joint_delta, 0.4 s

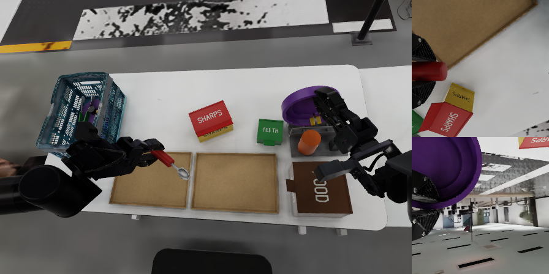R joints -25 -77 61 -83 18 -17 -40, 516 -394 263, 91 41 -4, 7 -7 99, 10. L joints -58 50 -92 -128 147 -44 52, 411 68 167, 40 -28 -87, 67 -55 49, 27. Camera 143 -205 858, 41 16 -90, 4 -99 -16

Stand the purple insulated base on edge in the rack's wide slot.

R500491505538566519462490 L512508521493521497488473
